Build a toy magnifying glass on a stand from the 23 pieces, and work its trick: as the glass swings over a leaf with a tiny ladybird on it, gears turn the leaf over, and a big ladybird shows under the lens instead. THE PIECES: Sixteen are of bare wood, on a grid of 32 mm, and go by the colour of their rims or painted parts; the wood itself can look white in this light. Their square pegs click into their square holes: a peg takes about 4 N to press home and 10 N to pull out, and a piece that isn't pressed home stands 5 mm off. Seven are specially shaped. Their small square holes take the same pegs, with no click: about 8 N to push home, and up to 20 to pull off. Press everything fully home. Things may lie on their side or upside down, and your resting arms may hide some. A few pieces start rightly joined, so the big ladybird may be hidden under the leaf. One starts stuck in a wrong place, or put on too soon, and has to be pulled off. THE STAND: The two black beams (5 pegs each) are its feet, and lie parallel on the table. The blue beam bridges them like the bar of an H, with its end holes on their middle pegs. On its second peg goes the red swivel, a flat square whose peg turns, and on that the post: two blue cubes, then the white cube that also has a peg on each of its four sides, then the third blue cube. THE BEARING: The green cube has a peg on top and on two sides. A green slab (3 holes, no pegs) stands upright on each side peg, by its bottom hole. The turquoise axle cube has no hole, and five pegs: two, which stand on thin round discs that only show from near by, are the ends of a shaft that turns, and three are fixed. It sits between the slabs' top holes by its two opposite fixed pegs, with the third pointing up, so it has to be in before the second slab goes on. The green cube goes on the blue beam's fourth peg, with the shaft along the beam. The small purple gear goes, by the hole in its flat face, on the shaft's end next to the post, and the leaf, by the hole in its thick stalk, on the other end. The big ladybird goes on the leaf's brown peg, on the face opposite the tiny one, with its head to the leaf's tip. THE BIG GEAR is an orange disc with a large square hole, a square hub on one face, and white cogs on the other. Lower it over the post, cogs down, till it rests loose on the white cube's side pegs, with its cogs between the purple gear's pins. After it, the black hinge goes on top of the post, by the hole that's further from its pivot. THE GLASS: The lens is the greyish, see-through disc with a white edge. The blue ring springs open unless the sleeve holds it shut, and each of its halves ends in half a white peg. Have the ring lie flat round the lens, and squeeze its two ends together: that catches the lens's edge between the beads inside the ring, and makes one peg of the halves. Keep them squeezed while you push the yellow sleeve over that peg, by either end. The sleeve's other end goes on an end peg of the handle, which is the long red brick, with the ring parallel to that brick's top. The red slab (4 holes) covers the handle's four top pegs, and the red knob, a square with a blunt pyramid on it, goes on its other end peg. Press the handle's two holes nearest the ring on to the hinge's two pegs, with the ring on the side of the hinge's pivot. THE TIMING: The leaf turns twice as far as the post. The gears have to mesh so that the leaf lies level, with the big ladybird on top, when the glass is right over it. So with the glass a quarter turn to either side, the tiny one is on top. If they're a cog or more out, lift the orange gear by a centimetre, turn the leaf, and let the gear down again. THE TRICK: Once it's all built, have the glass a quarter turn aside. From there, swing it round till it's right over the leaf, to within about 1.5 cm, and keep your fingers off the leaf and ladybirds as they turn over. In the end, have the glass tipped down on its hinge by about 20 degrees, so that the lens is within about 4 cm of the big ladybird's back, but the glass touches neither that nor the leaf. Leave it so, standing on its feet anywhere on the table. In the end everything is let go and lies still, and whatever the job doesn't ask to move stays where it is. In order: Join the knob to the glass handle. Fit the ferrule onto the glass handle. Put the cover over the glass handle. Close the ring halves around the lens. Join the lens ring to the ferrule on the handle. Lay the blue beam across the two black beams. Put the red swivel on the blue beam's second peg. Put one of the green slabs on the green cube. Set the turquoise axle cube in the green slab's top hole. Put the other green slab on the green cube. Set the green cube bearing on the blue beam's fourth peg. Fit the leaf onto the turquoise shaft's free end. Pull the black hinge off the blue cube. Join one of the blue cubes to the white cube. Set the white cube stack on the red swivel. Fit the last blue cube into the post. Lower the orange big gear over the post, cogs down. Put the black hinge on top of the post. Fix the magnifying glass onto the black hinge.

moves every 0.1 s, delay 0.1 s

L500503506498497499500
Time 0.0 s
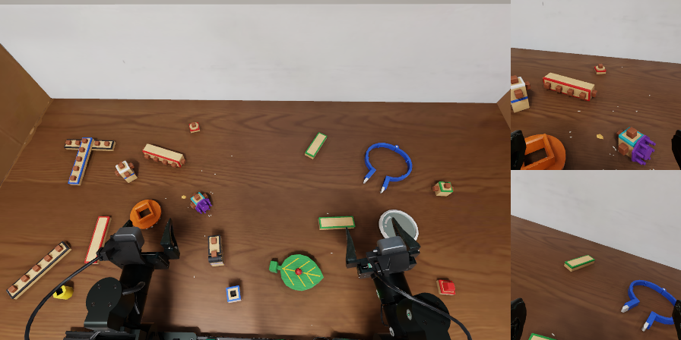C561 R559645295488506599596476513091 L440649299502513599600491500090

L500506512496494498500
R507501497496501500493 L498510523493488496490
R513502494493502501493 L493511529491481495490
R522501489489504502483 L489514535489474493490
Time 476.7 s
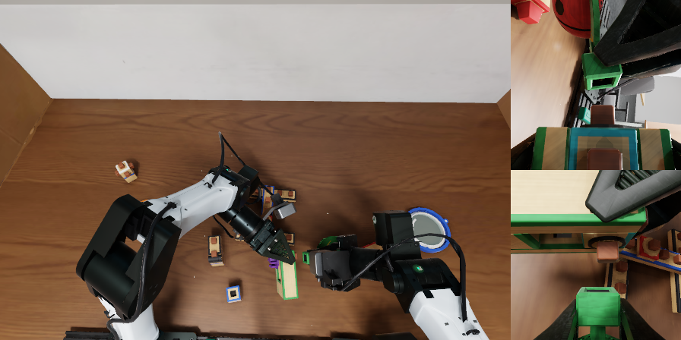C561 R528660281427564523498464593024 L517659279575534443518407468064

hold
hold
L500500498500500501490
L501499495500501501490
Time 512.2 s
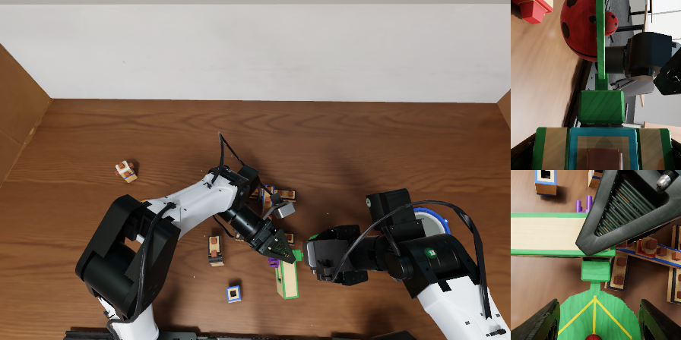C561 R528649280438577516492474596048 L517659279575534443519407469064

hold
R504495497 L499492504503498501490
R508490495499501499500 L498483508506496503490
R513480495 L496471516510490507490
R517473495504500501500 L494462524514486510490
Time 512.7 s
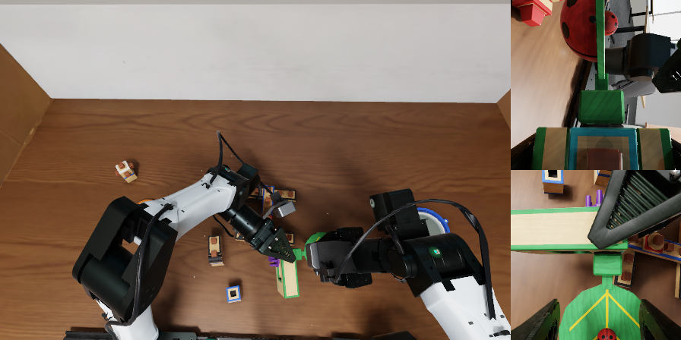C561 R530648278439578513493478597048 L517657280576536445519408466064

R517472495505499501500 L492460527514482514490
R515473495506497501500 L490465531513478518490
R511480498505496501500 L489472533513476519490
R508487500503496500500 L489476534514475520490
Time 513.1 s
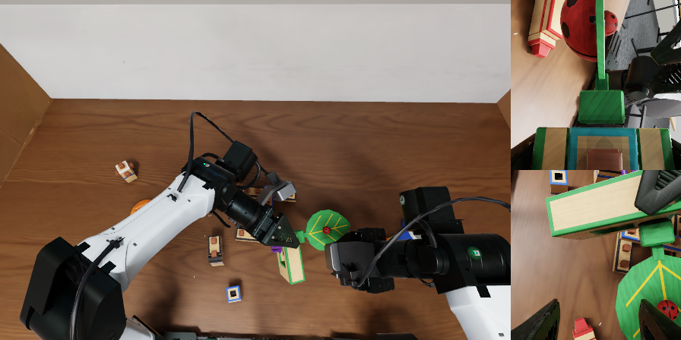C561 R536639275439577515496477597048 L517643286578550463531417454064

R504494501502497500500 L488481535515474520490
R501497502 L488483537516473519490
L488486537517473519490
L487488539518473518490
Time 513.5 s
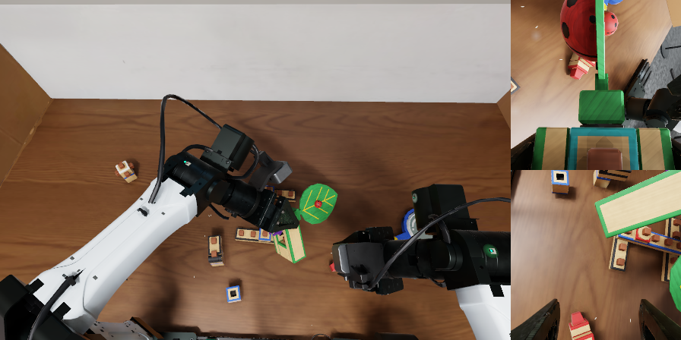C561 R537637275438577515493475597048 L515637295574566488553431451064

L486491541519472518490
L484493542520471518490
L482500540520471518490
L479505540521471519490
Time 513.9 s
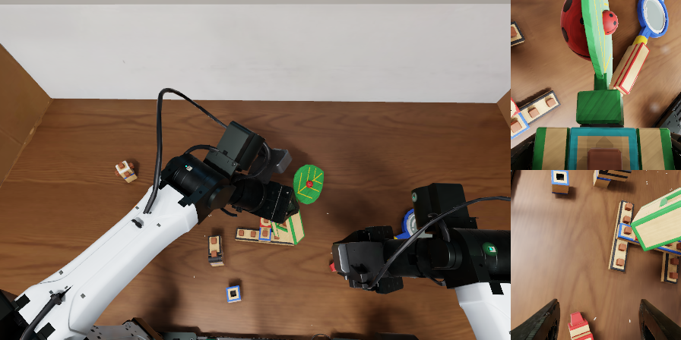C561 R537637275438577515493475597048 L514636302565576509570446453064

L478512541521471519490
L476520541520471521490
L474529540519470521490
L472535540518469522490
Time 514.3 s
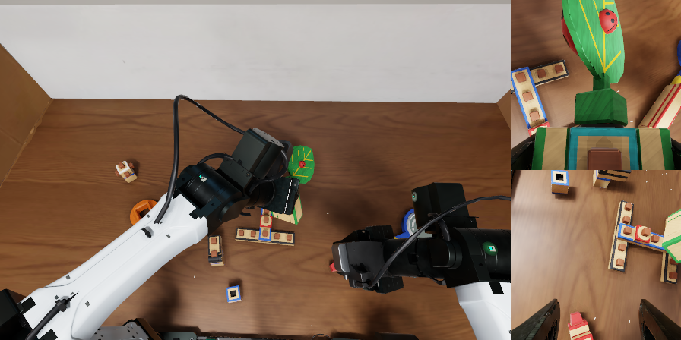C561 R537637275438577515493475597048 L514637312549578540585467459064

L470541538518469522490
L468541537518470522490
L469540531516473519490
L469538525514477516490
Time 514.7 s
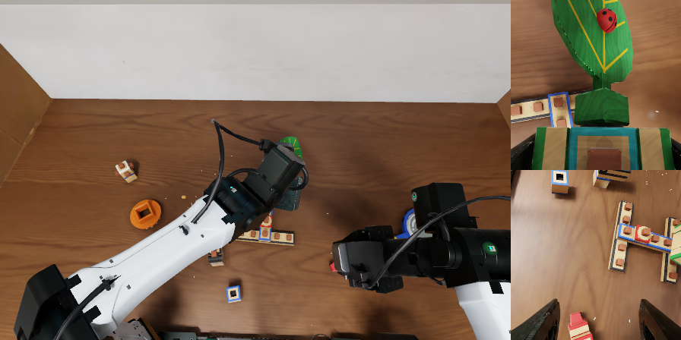C561 R537637275438577515493475597048 L513647321527575560595486473064

R499499498501499500500 L472529517511481512490
R499497497502499500500 L475520512508485509490
R499497498 L479511509507488507490
R499497498 L481507507506490506490
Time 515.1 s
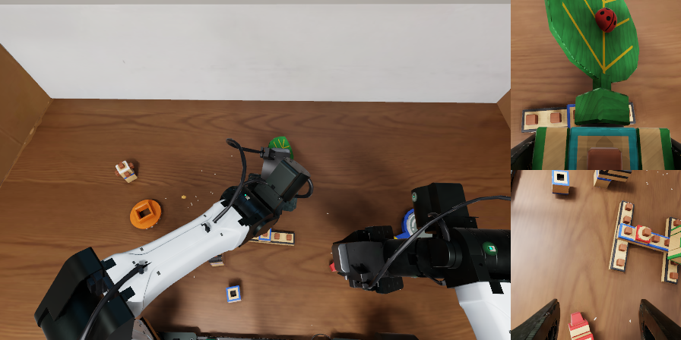C561 R537637275438577515493475597048 L511654325517572567598494482064

R499498498 L482508505504490506490
R499498498 L482508505504491506490
R499499499 L483507505504491505490
R500499499 L482508505504491505490
L482508505504491505490
L482508505504491506490
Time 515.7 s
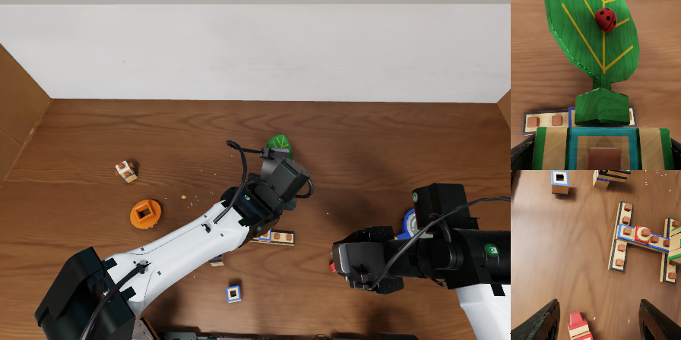C561 R537637275438577516493475596048 L511654326516571568598494483064

R499499498 L482507505504491506490
R499499498 L483507505504491505490
L483507505504491505490
L483507505504491505490
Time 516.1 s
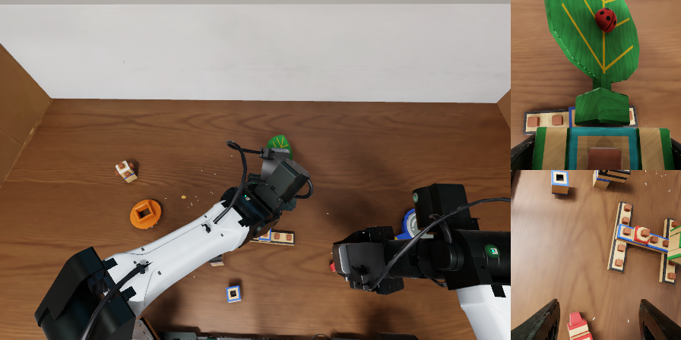C561 R537637275438577516493474596048 L510654326516571568598495483064

L483507505504491505490
L483507505504491505490
L484505505503492505490
L487503505503494505490
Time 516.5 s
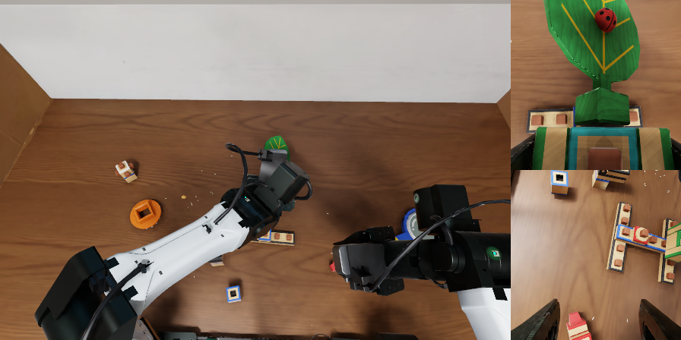C561 R537636275438577516493473596048 L509656326513571569599496486064

L491500504503496504490
L492500503502496503490
L493500503502497503490
L493500503502497503490
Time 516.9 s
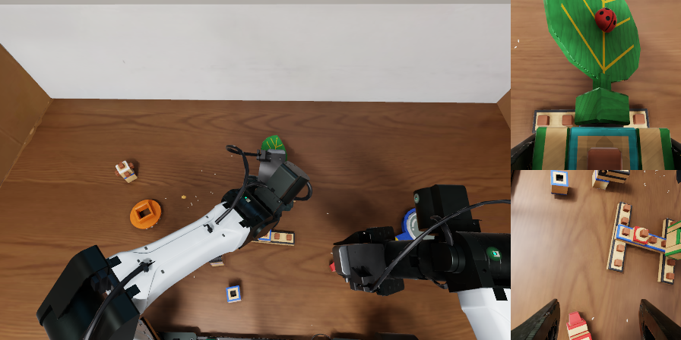C561 R537636275438577516493473596048 L508656326511571570599497488064

L493500503502497503490
L493500503502497503490
L493500502502497503490
L493500502502497503490
L494500502502497503490
L494500502502498503490
L494500502502498503490
L494501502502498503490
L494500502502498503490
L494500502502498503490
L494500502502498503490
L494499503502498503490
L492495506502499501490
L489491508502501499490
L491492507
L491493505
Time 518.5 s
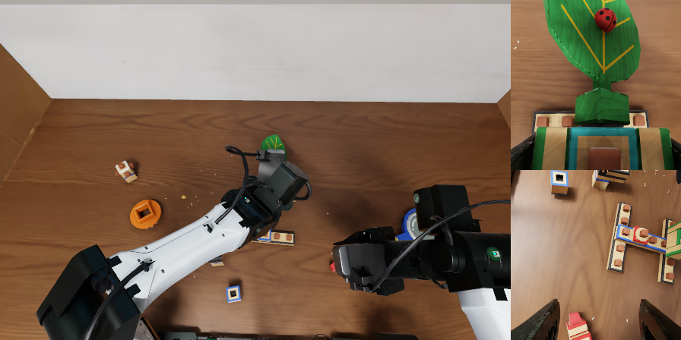C561 R537636275438577517493473596048 L507656327511570570599496488064

L495495503
L497498502
L496500501502499502490
L497502500
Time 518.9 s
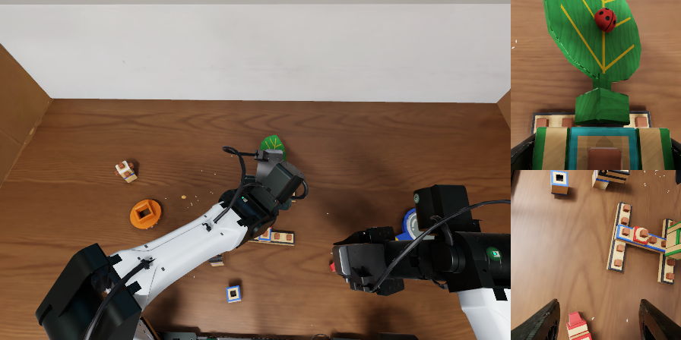C561 R537636275438577516493473596048 L507658327512570570599495487064

L497503501501499503490
L496505502501498503490
L495505502501498503490
L495505502501498503490
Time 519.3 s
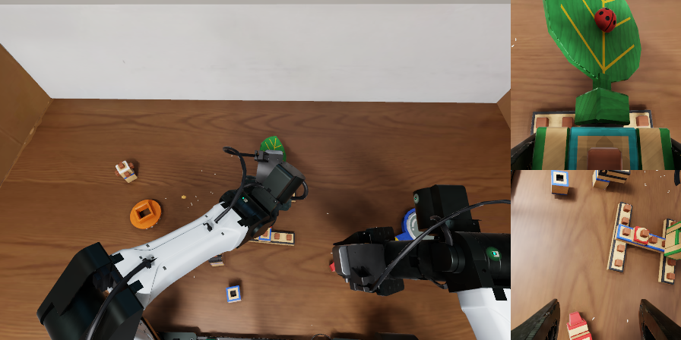C561 R537636275438577516493473596048 L507659327512571570599496487064

L495503502501498502490
L495502502502498502490
L495502501502498502490
L495502501501498502490
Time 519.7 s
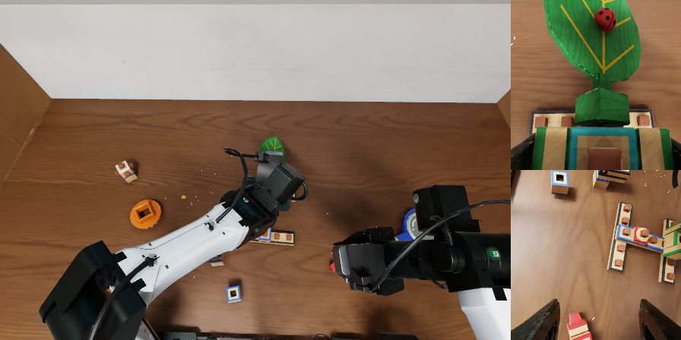C561 R537636275438577516493474596048 L507659327512571570599496487064

L495500502501498503490
L496500502502498502490
L496499502502498502490
L496499502501498502490
L495499502501498502490
L495499502502498502490
L495499502502498502490
L495499502501498502490
L495499502501498502490
L496499502502498502490
L495499502502498502490
L495500502501498502490
L495499502501498502490
L495499502502498502490
L495499502502498502490
L495499502501498502490
L495499502501498502490
L495499502502498502490
L496499502502498502490
L495499502501498502490
L495499502502498502490
L495499502502498502490
L495499502501498502490
L495499502501498502490
L496499502502498502490
L495499502502498502490
L495499502502498502490
L495499502501498502490
L495499502501498502490
L494500503503497503490
L492501504504496504490
L492501504503496504490
L492502503502497504490
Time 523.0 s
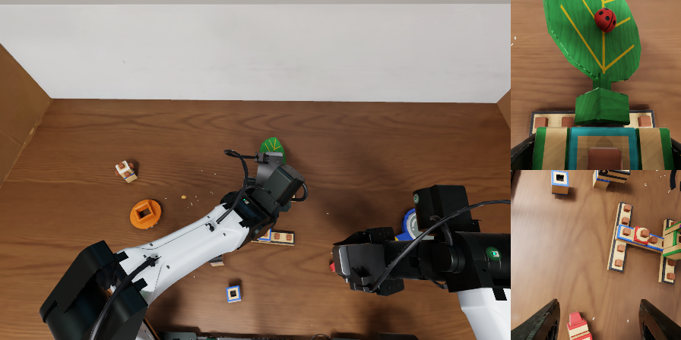C561 R537636275438577516493474596048 L507660327511570570599496488064

L493502502502497503490
L494502502502498503490
L494503502502498503490
L494502503502498503490
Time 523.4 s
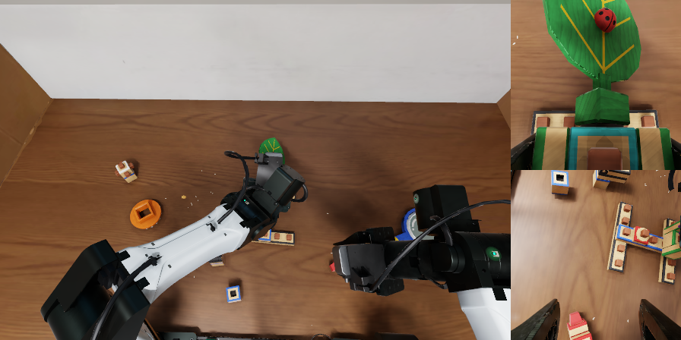C561 R537636275438577516493474596048 L507661327510570571599497488064

L494502502502498503490
L494502502502498503490
L494502502502498503490
L493502502501498503490
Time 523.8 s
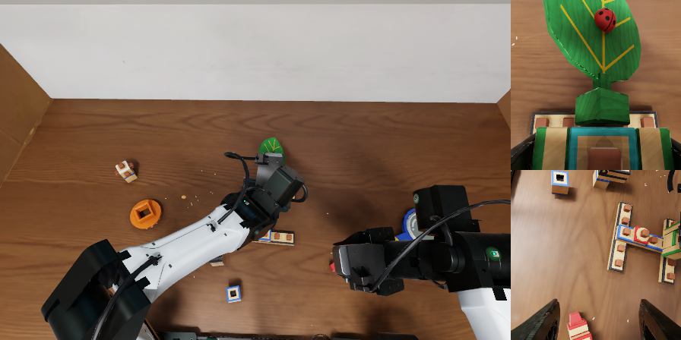C561 R537636275438577516493474596048 L507661328511570571599497489064

L493502502501498504490
L494502502501498504490
L494502502501498503490
L494502502501498503490
L494502501501498503490
L494502502501498503490
L494502502501498503490
L494502501501498503490
L494502501501498503490
L493485505503498501490
L493469509505499499490
L494465509506499498490
L496461509506499497490
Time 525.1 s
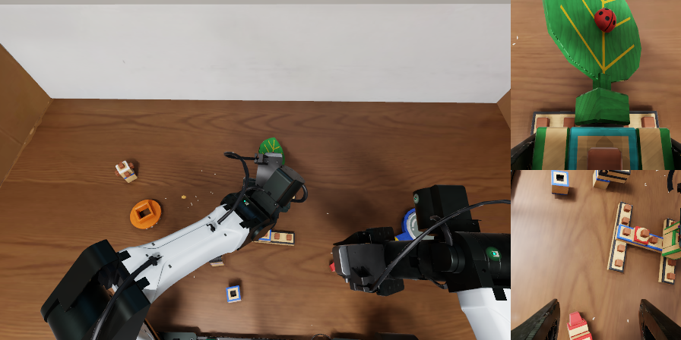C561 R537636275438577516493474596048 L506661327510570571599497489064

L498462510507499497490
L498464511507499497490
L498476508505499499490
L497484505504499500490
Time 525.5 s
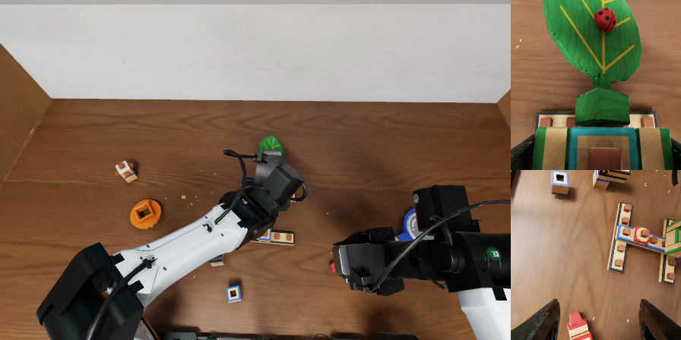C561 R537636275438577516493474596048 L506659327510570571599497489064

L496489504503499501490
L496494503502499502490
L495497502502499502490
L495499502502499503490
L494502501501498503490
L494503501501498503490
L494504501501498503490
L494505502502498503490
L494504502502498503490
L494503502501498503490
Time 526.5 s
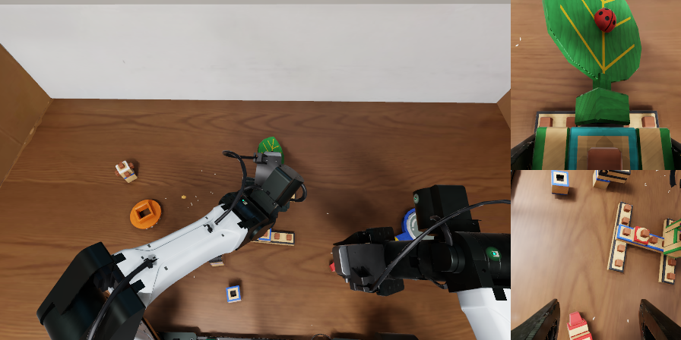C561 R537636275438577516493474596048 L506660327510570571599497489064

L494502502501498503490
L494502502502498503490
L494502502502498503490
L494503502502498503490
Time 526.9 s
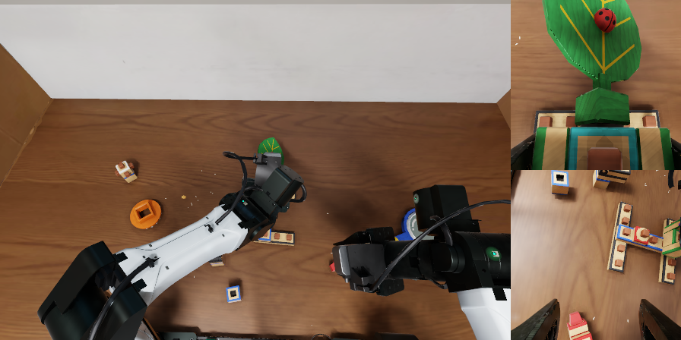C561 R537636275438577516493474596048 L506660327510570571599497489064

L494503502502498503490
L494502502501498503490
L494502502501498503490
L494501502502498503490
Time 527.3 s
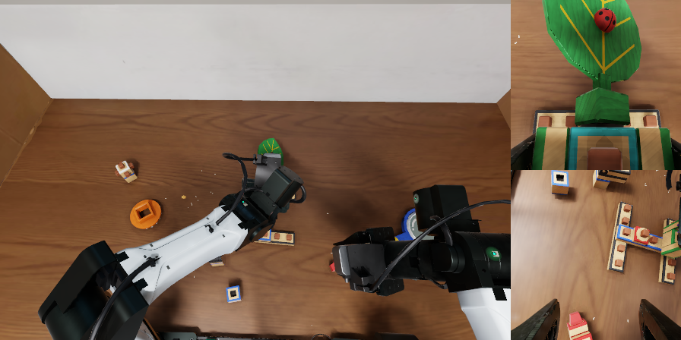C561 R537636275438577516493474596048 L506661327510570571599497489064

L494501502502498503490
L494501502501498503490
L494501502501498503490
L494501502501498503490
L494501502501498503490
L494501502501498503490
L494501502501498503490
L494501502501498503490
L494501502501498503490
L495501502501498503490
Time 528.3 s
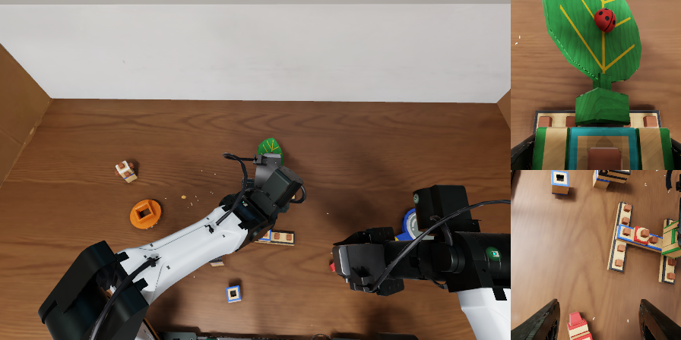C561 R537636275438577516493474596048 L506661327510569571599497489064

L497501501
hold
hold
hold
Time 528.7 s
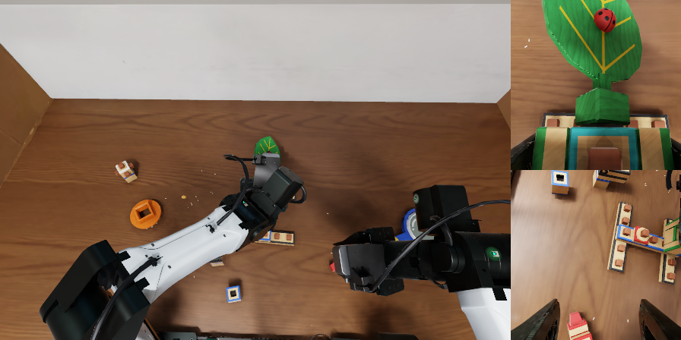C561 R537636275438577516493474596048 L504661328507568573600500491064

L501501499
L501501499
hold
L501501499
L501501499
L501501499
L502501499
L502487501501501499490
L503474502503500498490
L505477502503501497490
L507480502503501496490
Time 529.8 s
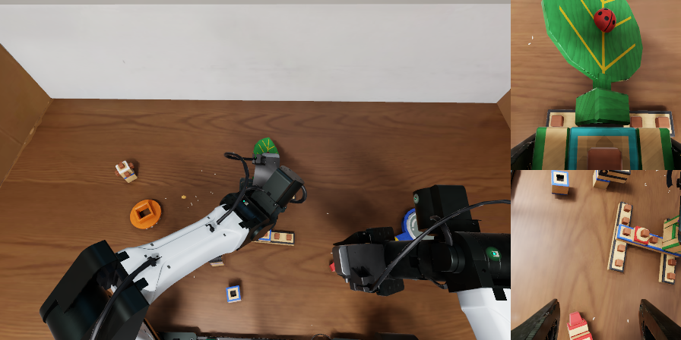C561 R537636275438577516493474596048 L504661327505570572600502491064

L508482502503501496490
L509485500502501496490
L510486500502502496490
L510486501502502496490
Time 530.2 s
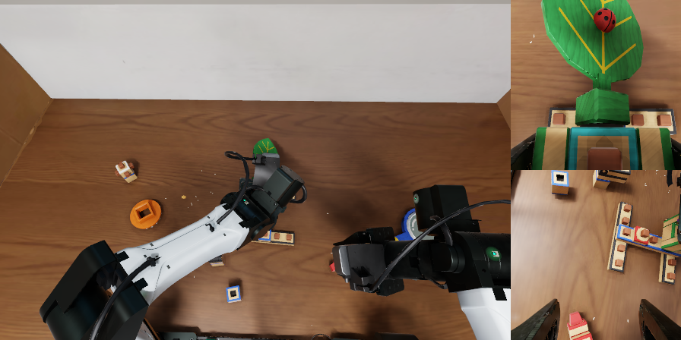C561 R537636275438577516493474596048 L503661327504570571600503491064

L510486501502502496490
L510486501502502496490
L510486501503501496490
L510486501503501496490
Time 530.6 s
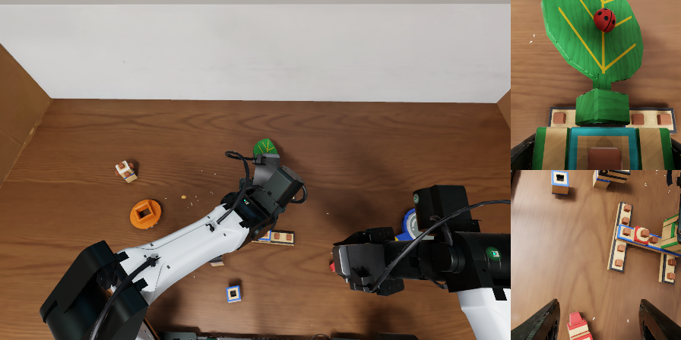C561 R537636275438577516493474596048 L503661327504570571600503491064

L510486501503501496490
L509486502503501495490
L509486502503501495490
L509486502502501495490
L509486502502501495490
L509486502503501495490
L509486502503501495490
L509486502502501495490
L514479503504502493490
L520472504505503490490
L520472504505503490490
L518472504505502491490
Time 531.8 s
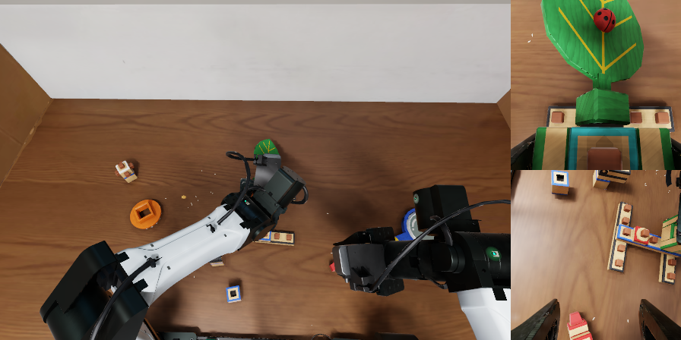C561 R537636275438577516493474596048 L504660326505571571599502490064

L512477505504501493490
L509480505504500494490
L507483504504500495490
L505485504503500496490
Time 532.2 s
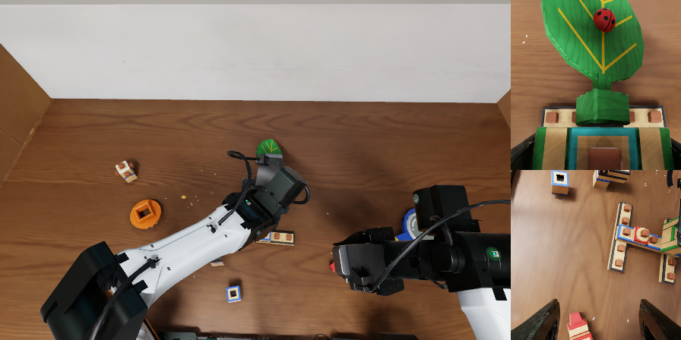C561 R537636275438577516493474596048 L505660326506571570599502489064

L503488504503499497490
L502489504503499497490
L503488504503499497490
L503488504503499497490
L503488504503499496490
